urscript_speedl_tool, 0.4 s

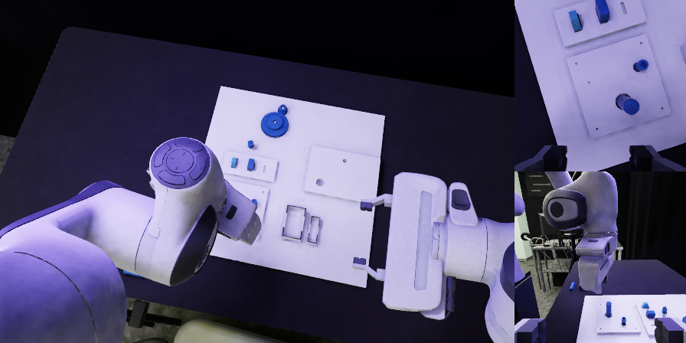R 164 596 110, -93 30 20, 21 0 98, 77. L -88 712 168, 1 100 1, 87 0 -49, 45. Camera 807, 0 94 33, 100 0 0

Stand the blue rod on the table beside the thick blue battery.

speedl(in_tool([0.000, 0.000, 0.000, 0.00, 0.00, 0.00]), a=5) # right
rq_move(0) # right
speedl(in_tool([0.029, 0.034, 0.011, -0.01, 0.01, -0.39]), a=5) # left
rq_move(106) # left
